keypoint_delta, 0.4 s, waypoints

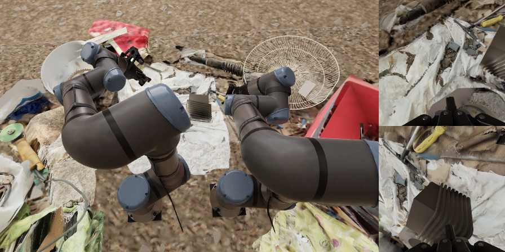R 145 821 592, -57 79 23, 27 44 -86, 0. L -209 781 700, 48 82 32, 52 3 -85, 0. Camera 984, -2 87 50, 100 2 0

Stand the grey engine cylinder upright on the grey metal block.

R511520507492494498488490506 L524518491508495501516493495
